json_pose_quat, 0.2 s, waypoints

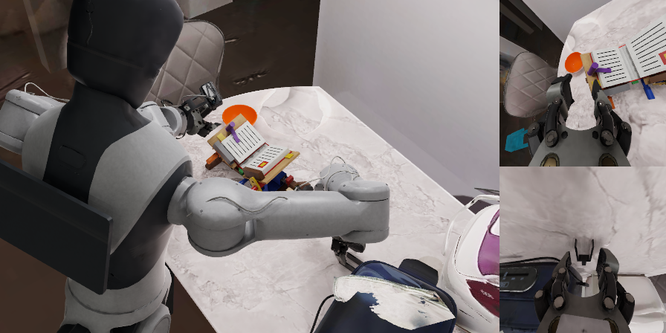R 371 -406 30, -5 -25 -97, 98 -20 0, 51. L 476 82 220, 85 -18 -49, -41 -81 -41, 33. Camera -613 -669 1398, 60 35 -72, 50 -87 0
{"right": {"position": [0.371, -0.406, 0.030], "rotation": [0.082, 0.768, 0.627, -0.099], "gripper": 0.051}, "left": {"position": [0.476, 0.082, 0.220], "rotation": [0.071, -0.811, 0.299, -0.498], "gripper": 0.033}}

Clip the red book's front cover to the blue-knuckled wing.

{"right": {"position": [0.370, -0.409, 0.023], "rotation": [0.083, 0.768, 0.627, -0.101], "gripper": 0.053}, "left": {"position": [0.476, 0.081, 0.220], "rotation": [0.072, -0.811, 0.299, -0.498]}}
